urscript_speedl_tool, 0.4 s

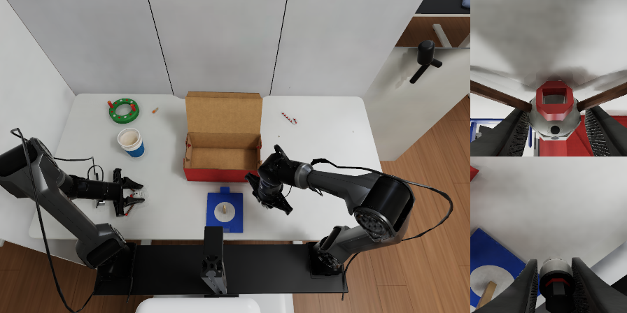R 104 832 292, 1 100 -4, 72 -3 -70, 25. L -314 910 347, 70 69 18, -25 -1 97, 44. Camera 933, 1 88 48, 100 -1 0

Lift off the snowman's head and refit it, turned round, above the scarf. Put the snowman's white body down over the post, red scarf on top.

speedl(in_tool([0.000, 0.000, 0.000, 0.00, 0.00, 0.00]), a=5) # right
rq_move(206) # right
speedl(in_tool([-0.003, -0.003, 0.001, 0.01, -0.01, 0.00]), a=5) # left
rq_move(166) # left
